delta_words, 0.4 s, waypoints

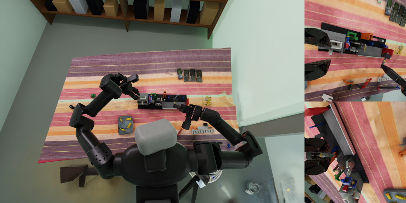R 160 1122 308, -44 80 39, -83 -54 16, 8. L -118 1059 368, 52 83 -17, 7 -24 -97, 29. Camera 1286, -1 96 30, 100 2 0

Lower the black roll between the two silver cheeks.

R left 121 down 13 away 9 tipaway 1 ccw 9 tipleft 11 close 8 L right 0 open 1
